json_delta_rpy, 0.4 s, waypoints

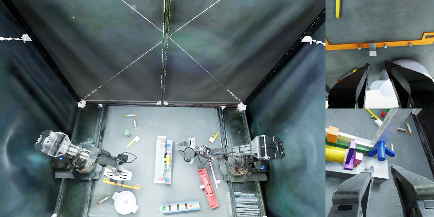R 87 -91 114, 28 87 -41, 86 -4 51, 24. L -116 246 65, -26 4 -97, -17 -99 1, 21. Camera -219 19 1244, 45 -2 -89, 1 -100 2

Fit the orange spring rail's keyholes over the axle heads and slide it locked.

{"right": {"position": {"x": 0.3, "y": 0.4, "z": -0.6}, "rotation": {"roll": 0.3, "pitch": 0.0, "yaw": -0.1}}, "left": {"position": {"x": -2.1, "y": 6.0, "z": -18.0}, "rotation": {"roll": 1.0, "pitch": 0.1, "yaw": -0.4}, "grip": 0.32}}
